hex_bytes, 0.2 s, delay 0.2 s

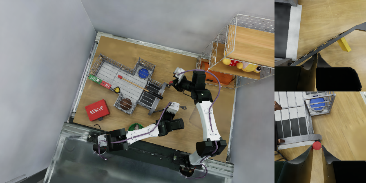R 225 932 241, -66 59 46, 58 1 81, 18. L 203 1033 71, 27 66 70, 94 -1 -35, 0. Camera 1117, 0 98 19, 100 0 0

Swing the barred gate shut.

800800800800800800FFF81F77082F92085A757FFF
